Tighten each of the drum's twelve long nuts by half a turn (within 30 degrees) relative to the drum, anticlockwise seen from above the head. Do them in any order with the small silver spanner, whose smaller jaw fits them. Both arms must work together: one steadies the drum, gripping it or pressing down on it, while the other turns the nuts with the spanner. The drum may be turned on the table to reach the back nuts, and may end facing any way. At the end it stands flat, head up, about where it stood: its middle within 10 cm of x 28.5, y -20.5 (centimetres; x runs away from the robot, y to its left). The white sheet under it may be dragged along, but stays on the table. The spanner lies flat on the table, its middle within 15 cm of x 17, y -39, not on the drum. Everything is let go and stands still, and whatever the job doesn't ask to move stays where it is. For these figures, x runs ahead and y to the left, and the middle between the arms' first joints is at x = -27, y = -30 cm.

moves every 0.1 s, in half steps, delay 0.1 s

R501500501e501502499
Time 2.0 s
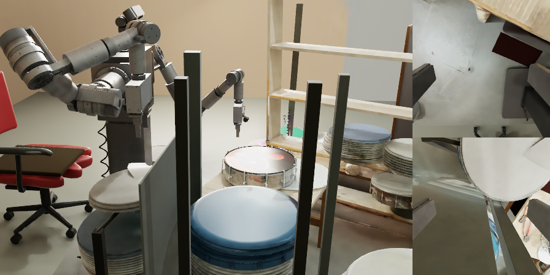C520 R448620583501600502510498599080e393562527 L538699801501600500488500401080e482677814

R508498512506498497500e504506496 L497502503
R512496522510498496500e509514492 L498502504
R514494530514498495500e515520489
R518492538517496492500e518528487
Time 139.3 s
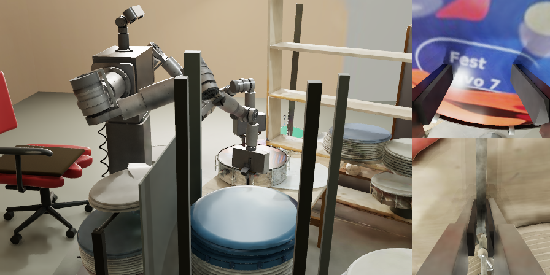C520 R542714672496599490419503558006e498596630 L548698744501600499409501459050e504654803

R504500510500512500500
R501502504500506500500
Re502510493
Re503508492
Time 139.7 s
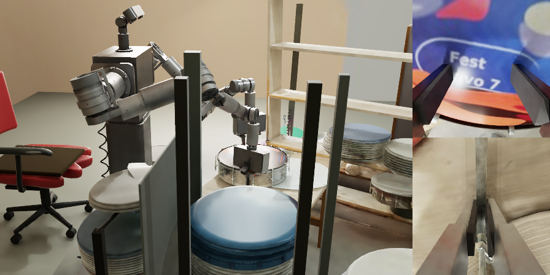C520 R542714674495599490426503567006e498598632 L548698744501600499409501459050e504654803

hold
hold
hold
R503500497500478500500
R506500495500458500500
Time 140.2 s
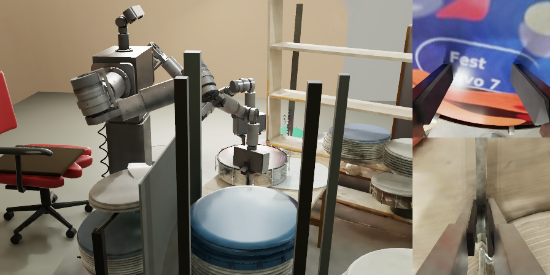C520 R542714674496599490423503564006e498599631 L548698744501600499409501459050e504654803

R512500492500428500500
R520500490500400500500
R523500496500398500500
R524500500500398500500
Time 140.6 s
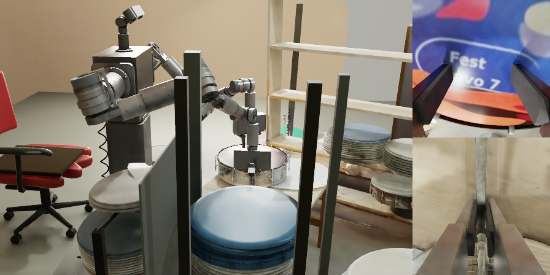C520 R546714673503599489400503507006e499599628 L548698744501600499409501459050e504654803

R518500502501422501500
R511500503501450501500
R510500496500480500500
R508500488500504500500
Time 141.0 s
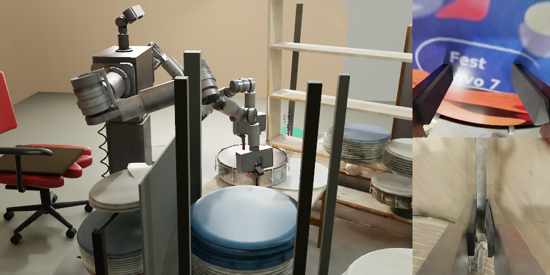C520 R550714673507599492410503456006e499600626 L548698744501600499409501459050e504654803

R507500483499512499500
R507500481497516497500 L499502501
R500498479493528495500e496486517
R494496478490542495500e494484527 L499504501
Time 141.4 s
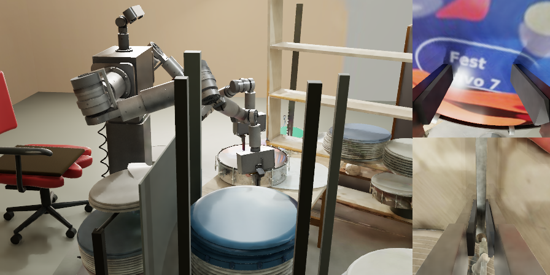C520 R550715670507599490406503467006e499599625 L548698744501600499409501459050e504654803

R492496485490536495500 L499504501
R489498494492528497500
R493498498496514498500
hold
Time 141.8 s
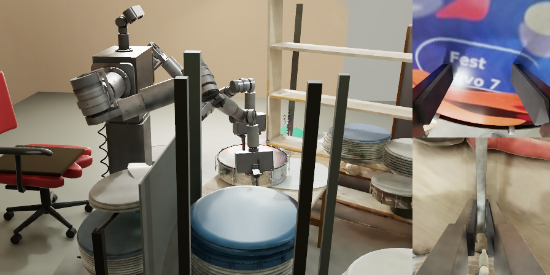C520 R548714667506598482400505491006e498597630 L548698744501600499409501459050e504654803

hold
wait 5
L497490503
L494480503499498501500
L485476508497488500500
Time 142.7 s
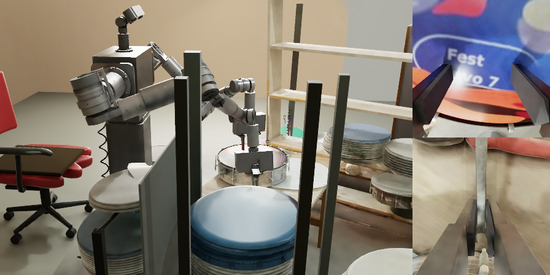C520 R548714667506598482400505492006e498597630 L547697745500600500409500459050e504655803

L477476516496482498500
L461484516493476498500
L449490519493468498500
L433498512493464498500
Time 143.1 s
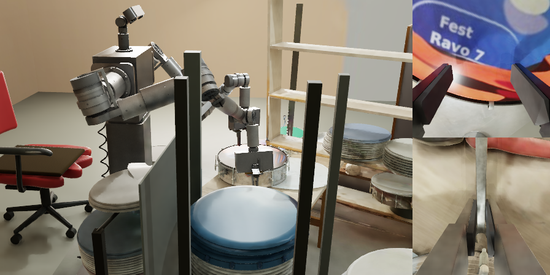C520 R548714667506598482400505492006e498597630 L541693748501600497417499444050e501659805

L422502506493462495500
L414504491493462495500
L409504480493460495500
L414504467495462494500e460538474
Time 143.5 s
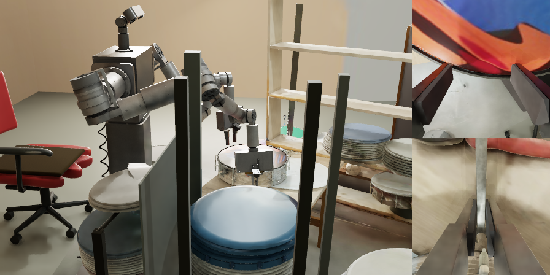C520 R548714667506598482400505492006e498597630 L525692750507600494439499421050e491670803

L417504456495468494500e468528470
L435506461497474494500
L446508458499478496500
L463508468500486497500
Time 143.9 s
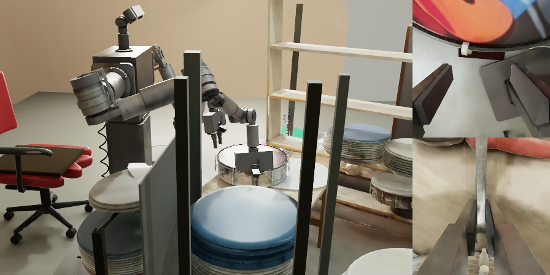C520 R548714667506598482400505492006e498597630 L510693742513599494461500408050e483677796

L478506479499494499500
L492504491e506498503
L497502497e509494510
hold
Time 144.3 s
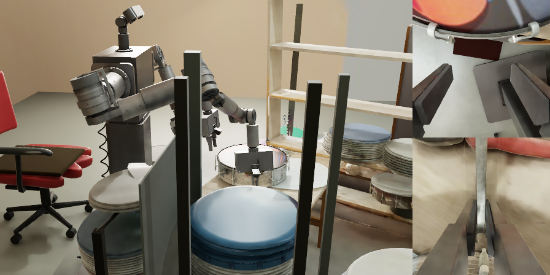C520 R548714667506598482400505492006e498597630 L505695738514599494466499406050e481678792

hold
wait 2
L501504499
L504510496
L506522495499500496500
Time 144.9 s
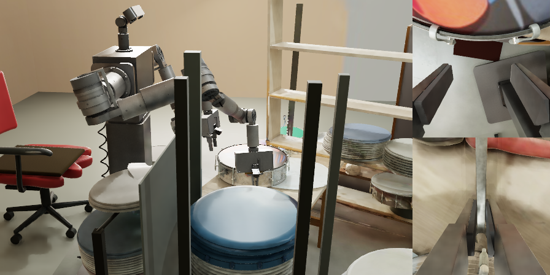C520 R548714667506598482400505492006e498597630 L506695738515599494466499406050e481678794

L506532495499500493500
L506538500499500493500
L507542502499500493500
L510542499499500496500e461526511
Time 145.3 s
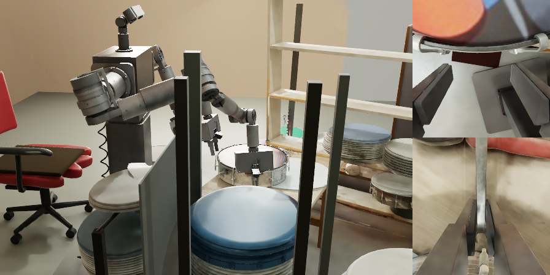C520 R548714667506598482400505492006e498597630 L508701736520598491466499406050e479680798

L514538498499500496500e456528499
L506528495
L504520499500500497500
L503510500e476512492
